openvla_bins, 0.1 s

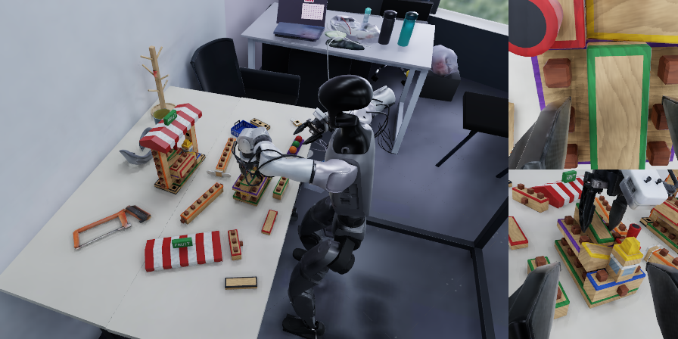R 168 -114 1277, -80 51 -31, -60 -68 42, 46. L -8 18 1258, 6 68 73, 92 24 -31, 49. Camera 972, 0 -72 -70

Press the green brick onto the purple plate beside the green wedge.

128 128 128 128 128 128 144 134 123 119 139 136 128 155
